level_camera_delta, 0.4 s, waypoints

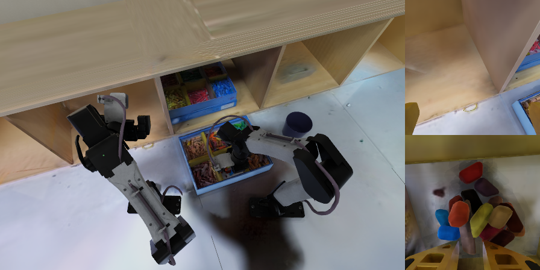R 118 837 332, -5 100 2, -28 -3 96, 19. L -239 553 376, 0 55 84, 100 2 -1, 94. Camera 872, -1 87 50, 100 2 0

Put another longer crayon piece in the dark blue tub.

R495509492494501503499 L500500500500500500500
